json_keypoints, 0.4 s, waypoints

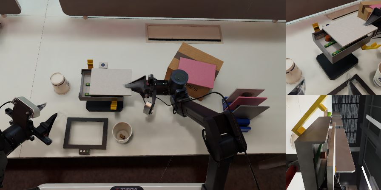R 392 -9 176, 2 100 0, 2 -1 100, 5. L 277 229 250, 75 -54 -38, -58 -81 0, 49. Camera 8 -11 957, 41 -6 -91, -2 -100 6
{"right": {"points": [389.9, -129.3, 175.3, 392.0, -9.2, 163.4, 392.5, -9.4, 188.4]}, "left": {"points": [186.6, 294.0, 295.3, 256.7, 201.0, 250.1, 297.1, 257.3, 249.9]}}

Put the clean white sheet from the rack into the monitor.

{"right": {"points": [389.1, -129.2, 161.3, 390.2, -9.1, 152.2, 390.5, -9.3, 172.2]}, "left": {"points": [186.6, 294.0, 295.1, 256.5, 200.8, 250.0, 297.2, 257.5, 249.9]}}
